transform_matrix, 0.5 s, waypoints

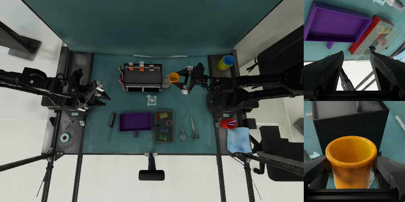R 113 -129 149, 25 91 -33, 97 -26 3, 49. L -38 222 221, -9 -58 -81, 53 -72 45, 34. Camera -154 5 783, 21 -1 -98, 1 -100 1
right matrix: 0.061 0.965 0.254 0.113 0.327 -0.259 0.909 -0.129 0.943 0.028 -0.331 0.149; gripper: 0.049
left matrix: 0.841 0.533 -0.089 -0.038 0.392 -0.715 -0.578 0.222 -0.372 0.451 -0.811 0.221; gripper: 0.034

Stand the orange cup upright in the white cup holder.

right matrix: 0.027 0.965 0.260 0.125 0.180 -0.261 0.949 -0.113 0.983 0.021 -0.180 0.149; gripper: 0.005
